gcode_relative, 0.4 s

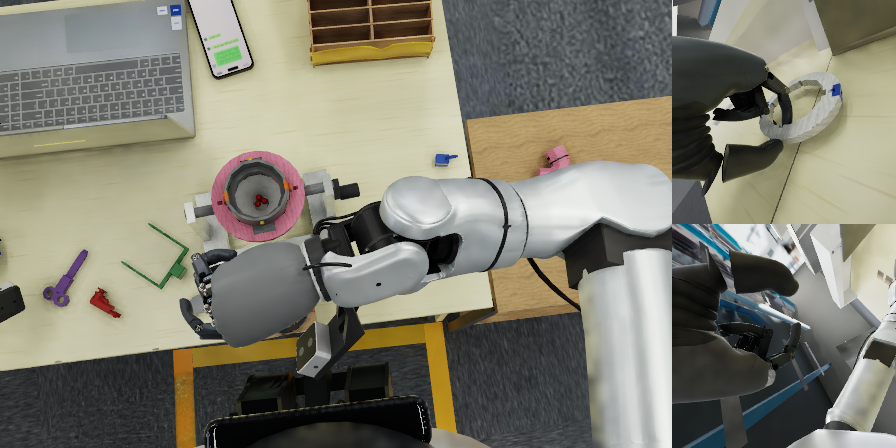R 243 71 460, 39 75 -54, -49 67 57, 38, tips 70 89 123, 68 128 145, 46 91 76, 21 106 83, 1 113 79. L 348 505 30, -1 0 -100, -99 -13 1, 16, tips 58 -113 92, 56 -133 123, 32 -104 59, 13 -114 66, -8 -116 61. Camera 140 -43 1233, 20 -2 -98, -12 -99 0

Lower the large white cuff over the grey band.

T1 G91 G1 X0.0 Y0.0 Z0.0 A0.0 B0.0 C0.0 S36.3
T2 G91 G1 X0.4 Y0.1 Z30.5 A0.0 B0.0 C0.0 S0.0
